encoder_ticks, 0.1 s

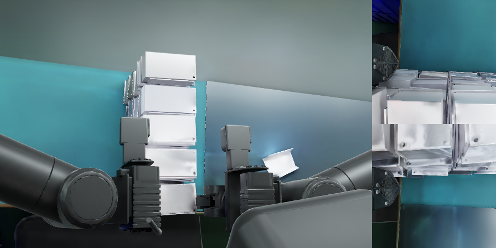R joints -65 -49 119 -149 -128 -23 -80, 137 -97 84, 0 4 -100, -6 -100 -4, 0. L joints -78 40 -126 -146 139 -21 74, 154 71 84, 0 -4 -100, -5 -100 4, 0. Camera 146 206 967, 16 -30 -94, -6 -96 29
1313,1488,3398,353,587,1791,1140,0,1162,2502,610,389,3626,1808,2893,0

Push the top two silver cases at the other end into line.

1303,1377,3421,340,610,1866,1283,0,1158,2512,606,381,3619,1816,2883,0
